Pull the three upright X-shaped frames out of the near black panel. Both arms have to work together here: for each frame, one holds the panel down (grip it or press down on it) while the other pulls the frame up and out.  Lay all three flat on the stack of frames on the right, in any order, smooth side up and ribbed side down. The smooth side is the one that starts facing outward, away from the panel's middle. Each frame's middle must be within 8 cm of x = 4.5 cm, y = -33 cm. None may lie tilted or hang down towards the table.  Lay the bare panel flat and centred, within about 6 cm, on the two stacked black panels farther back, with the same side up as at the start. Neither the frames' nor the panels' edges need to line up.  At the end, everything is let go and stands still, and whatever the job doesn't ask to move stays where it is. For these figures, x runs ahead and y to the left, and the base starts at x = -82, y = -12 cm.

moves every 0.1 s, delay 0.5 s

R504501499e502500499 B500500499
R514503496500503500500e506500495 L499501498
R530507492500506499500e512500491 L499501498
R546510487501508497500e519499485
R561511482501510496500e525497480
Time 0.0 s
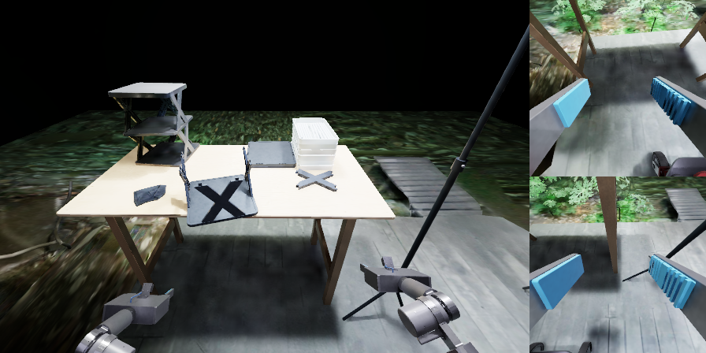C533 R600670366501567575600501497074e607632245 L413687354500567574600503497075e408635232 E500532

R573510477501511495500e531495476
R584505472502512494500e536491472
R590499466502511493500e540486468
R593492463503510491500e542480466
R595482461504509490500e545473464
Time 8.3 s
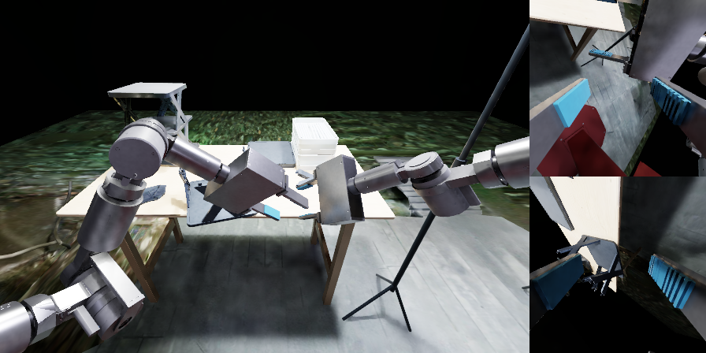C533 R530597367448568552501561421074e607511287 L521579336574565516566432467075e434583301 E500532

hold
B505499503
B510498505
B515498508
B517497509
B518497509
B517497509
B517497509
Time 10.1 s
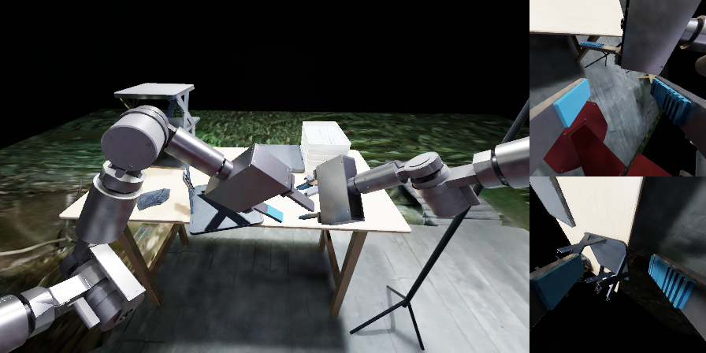C533 R522597369449568552501561421074e599511289 L514578336574566515566433466075e427579305 E500532

B518497509
B518497510
B517497510
B517497510
B517497509
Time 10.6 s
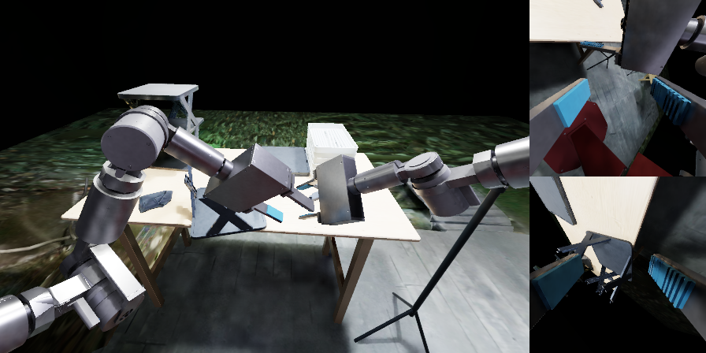C533 R525597369449568552501561421074e602511289 L517578336574566515566433466075e430579305 E500532

B517496509
B518496510
B518496510
B518497510
B517497509
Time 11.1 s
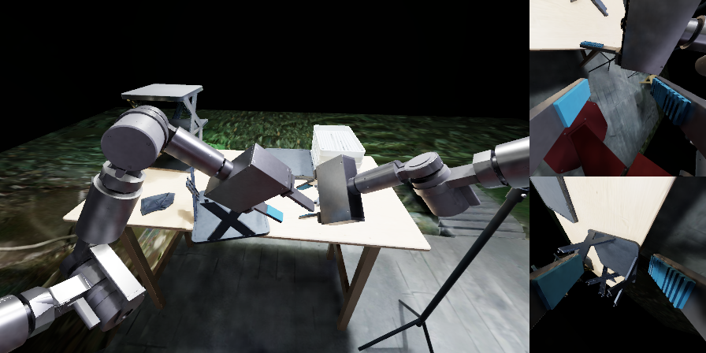C533 R523597368448568552501561421074e601511289 L515578336574566515566433466075e428579304 E500532

B517497509
B517497509
B517497509
B518497510
B518497510
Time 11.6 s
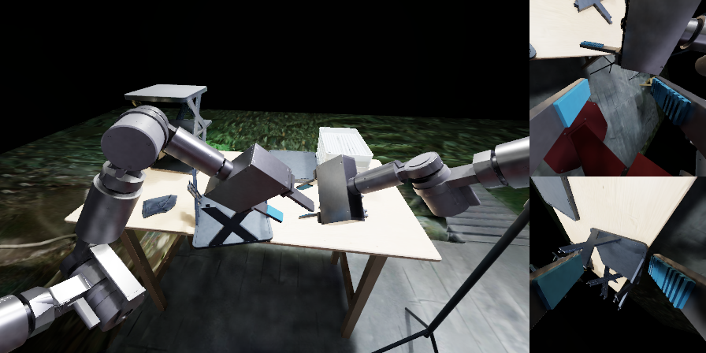C532 R529598369448568552502561421074e606511290 L520579337574566515567433466075e434580305 E500532

B518497510
B517497510
B517497509
B517497509
B517497509
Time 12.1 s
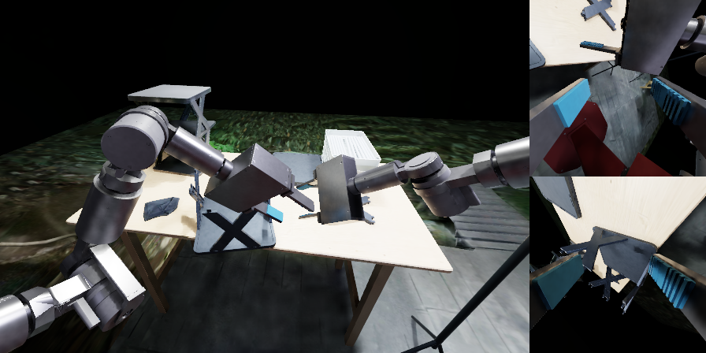C533 R525601373448568552502561421074e602515294 L517582341574566515567433466075e430583308 E500532

B518497509
B518497510
B518497510
B517497510
B517497510
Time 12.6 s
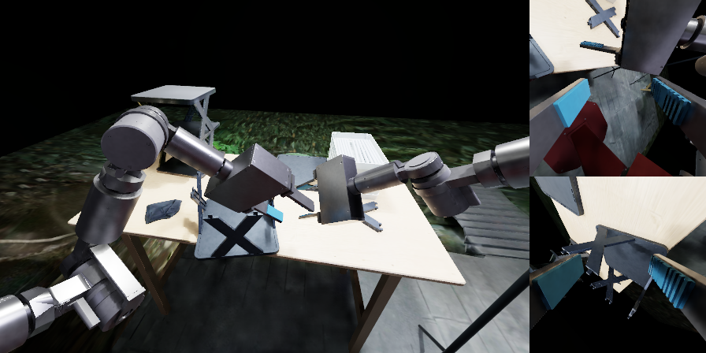C533 R524598369449568552501561421074e601511289 L515579337574566515566433466075e428580305 E500532

B517497509
B517498509
B518498509
B518498510
B518498510
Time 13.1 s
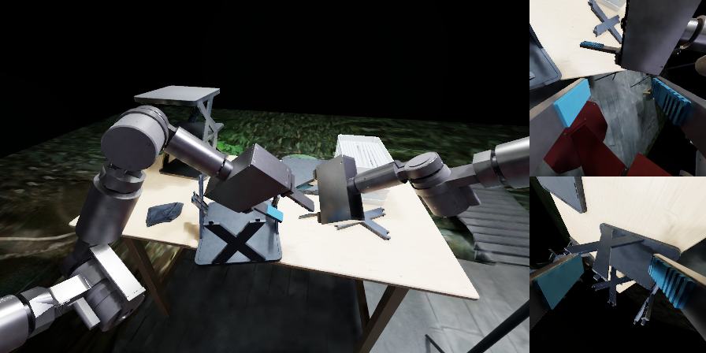C532 R523596369449568552501561421074e601510290 L515577337574566515566433466075e428578305 E500532

B518498510
B513499507
B508500504
hold
hold
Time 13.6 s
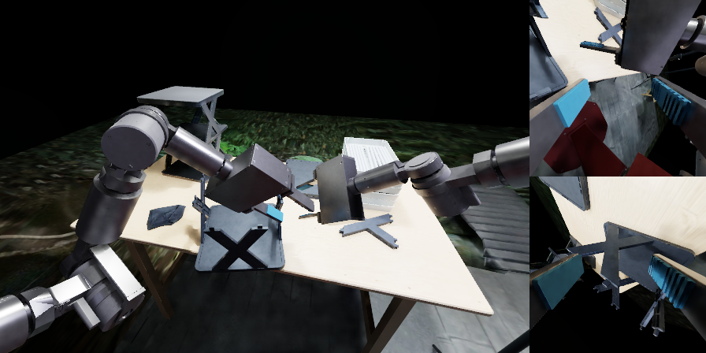C533 R524595367448568552502561421074e602509288 L516576335574566515567433466075e430577302 E500532

hold
hold
L499505505502501501500e498501500
L497520518505501505500e494501501
L493540533509502511500e491501502
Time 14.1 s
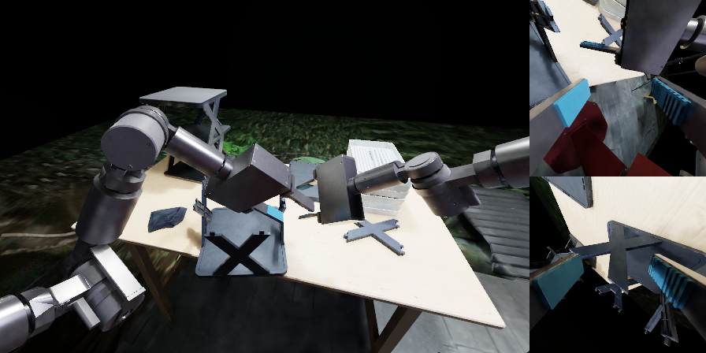C532 R526599368449568552501561421074e602513288 L517580336574566514566433466075e430581305 E500532

L485557545513503516500e488502502
L475568552515504520500e486502503
L464573555516506523500e486501503
L455570552516507524500e486501502
L451561546513507523500e487501502
L457546535510506519500e491500501
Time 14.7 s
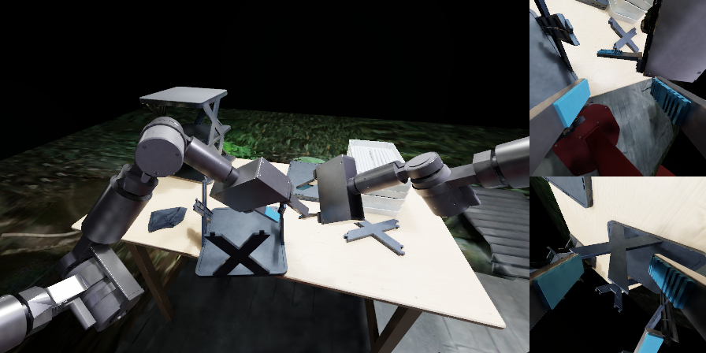C532 R526599368449568552501561421074e602513288 L514596349564574521573449455075e426582305 E500532

L473526520506504511500e494501500
L489510507502502504500e498500500
L498501501
hold
hold
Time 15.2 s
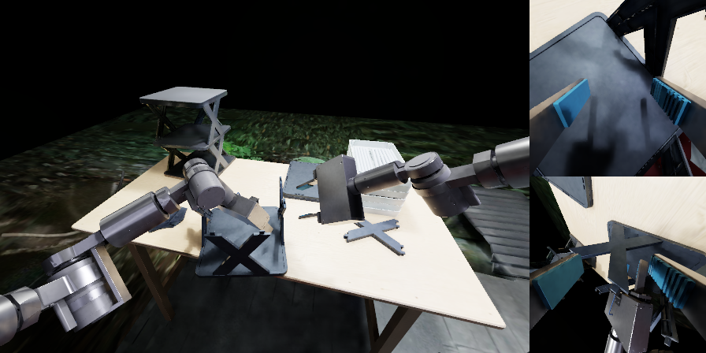C532 R526599368449568552501561421074e602513288 L492630375534586537578496437075e420583306 E500532

hold
R496503502500500500483 L500505502497503501484
R491506504500499500483 L499509503495505502484
R490507504500499500494 L499507502497503501493
R490506503 L501504500
R493504501 L500503500e504507498
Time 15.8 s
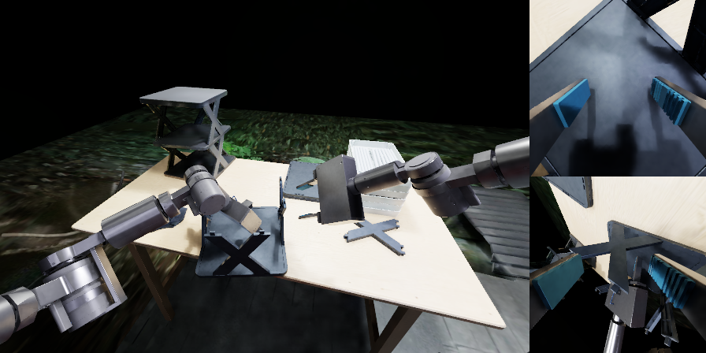C532 R526599368449568552501561421074e602513289 L489632377532587538577500436075e419582307 E500532

R495503502 L500502500e504506498
R494504503
R493504502 L500502499
R496502501
R497502501
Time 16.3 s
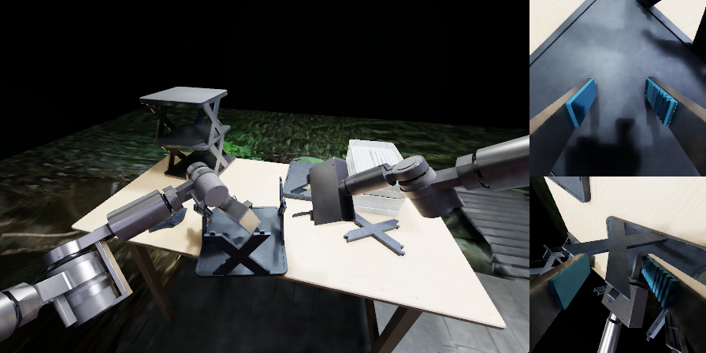C532 R521602370448568552502561421059e599516291 L489635378532589533573499432059e421580307 E500532

R496504502500499500500
R496504502
R496503502
R497501501
R498502501
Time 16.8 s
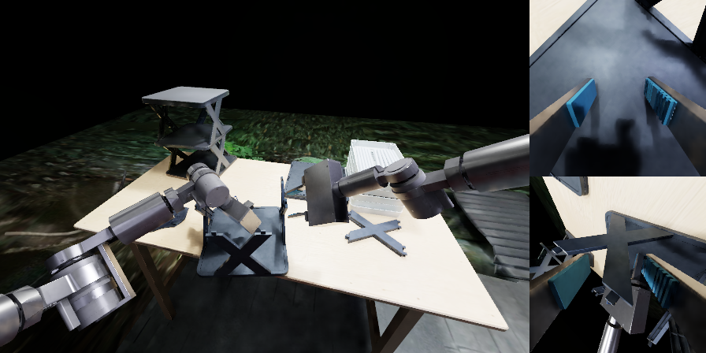C532 R519604371448568552502561421059e597517292 L490635378533588534573499431059e422582306 E500532

R498503502
R498503502
R498502502
R498502502
R498502501
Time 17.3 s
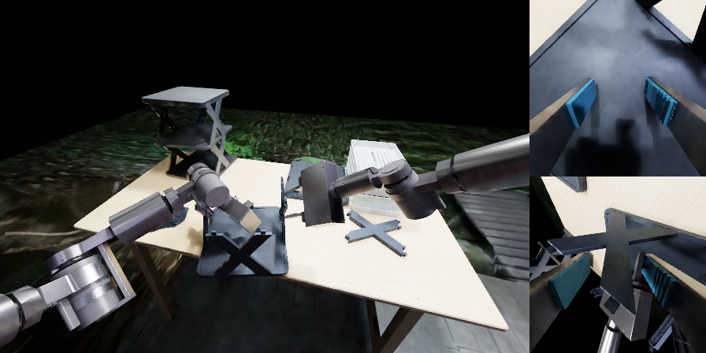C532 R517605372448568551502561421059e595519294 L490635378533588534573499431059e422582306 E500532

R498502501
R498502502
R498503502
R498503501
R498503501
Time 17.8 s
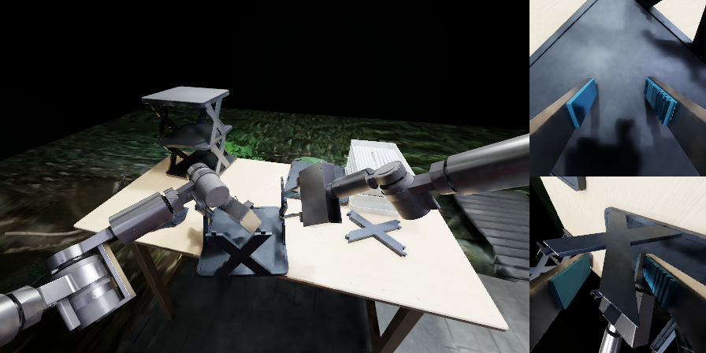C532 R516606373448568551502561421059e594520295 L490635378533588534573499431059e422582306 E500532

R498502502
hold
hold
hold
hold
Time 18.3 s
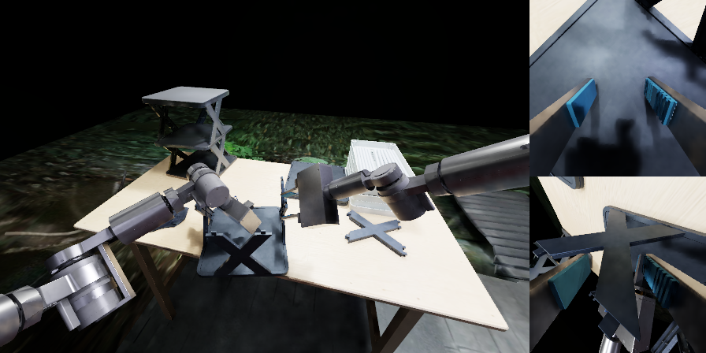C532 R515608374448568551502561421059e593521295 L490635378533588534573499431059e422582306 E500532

hold
R500500500500500500460
R500500500500500500460
R500500500500500500464
R500500500500500500471
R500500500500500500471
R500500500500500500471
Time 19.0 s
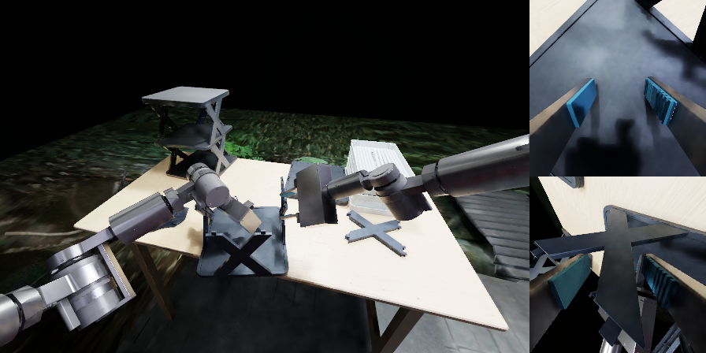C532 R514608374448568552502561421036e593522296 L490635378533588534573499431059e422582306 E500532

hold
L500502500
L500502500
hold
hold
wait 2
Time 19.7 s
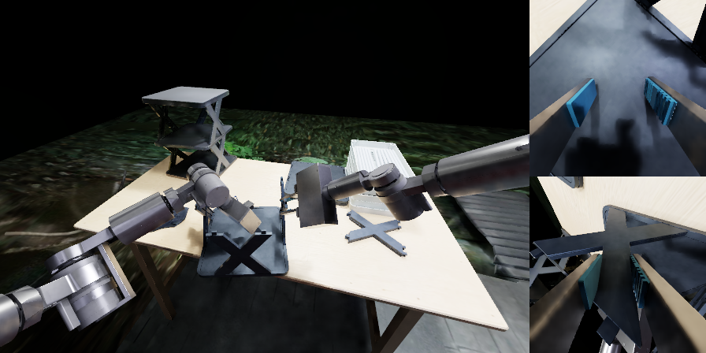C532 R514608374448568551502561421029e593522296 L490635378532588534573500431059e422582306 E500532

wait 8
R500497500
R500494500
R501494500
R501494500 L499502499
R500492500
R500489500
R500488500505500499490
R500488501509499499490
